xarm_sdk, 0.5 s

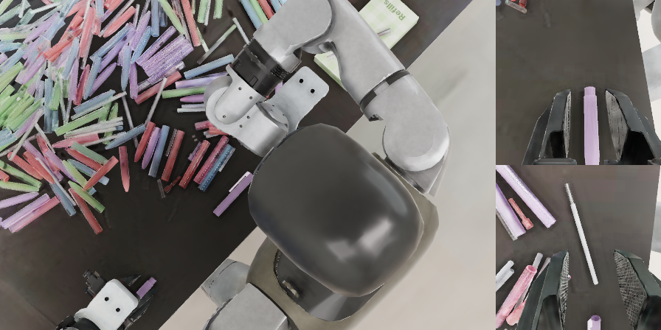R 160 -99 51, -1 -34 -94, -100 -3 2, 33. L 137 209 29, 3 -77 -64, -100 -5 1, 25. Camera 38 99 1057, 12 -11 -99, -70 -71 0
right.set_servo_cartesian([160.4, -98.7, 51.1, 178.6, -19.8, -87.6])
right.set_gripper_position(339)
left.set_servo_cartesian([137.4, 209.3, 29.2, 179.5, -50.0, -86.9])
left.set_gripper_position(260)

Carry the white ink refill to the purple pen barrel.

right.set_servo_cartesian([161.9, -94.7, 52.8, 180.0, -19.8, -70.6])
right.set_gripper_position(350)
left.set_servo_cartesian([137.5, 209.4, 29.1, 179.4, -50.0, -86.9])
left.set_gripper_position(270)
